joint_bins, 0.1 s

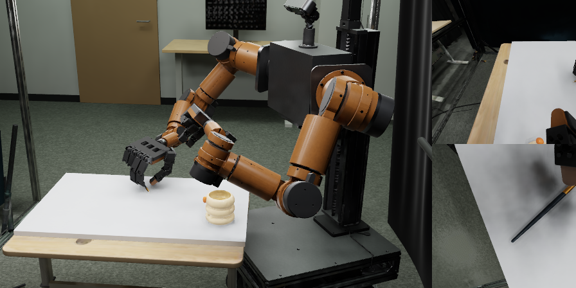R joints 125 -71 28 57 -99 -34 -46, 531 -173 30, 13 5 -99, -99 -7 -14, 31, tips -96 -78 145, -91 -107 147, -67 -124 145, -37 -91 42, -19 -109 35. L joints -113 -71 -94 96 -104 -77 -74, 418 111 254, 49 -15 -86, 30 -90 33, 91, tips -93 65 156, -133 160 151, -108 180 149, -37 91 42, -19 109 35. Camera 906 1673 879, -32 -88 -34, -94 35 0

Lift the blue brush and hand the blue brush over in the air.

128 128 128 128 128 128 128 50 128 128 128 128 128 128 128 128 128 128 128 128 128 128 128 128 128 128 128 128 128 128 153 128 128 128 128 128 128 128 128 128 128 128 128 128 128 128
